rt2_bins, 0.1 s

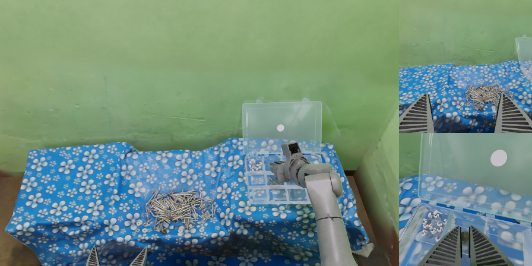R 727 -220 84, 67 18 -72, 26 -97 1, 13. L 329 259 260, 92 0 -40, -1 -100 -2, 119. Camera -11 41 1098, 66 1 -75, 0 -100 -2

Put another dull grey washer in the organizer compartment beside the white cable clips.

0 128 128 129 128 128 128 195 128 128 128 128 128 128 2
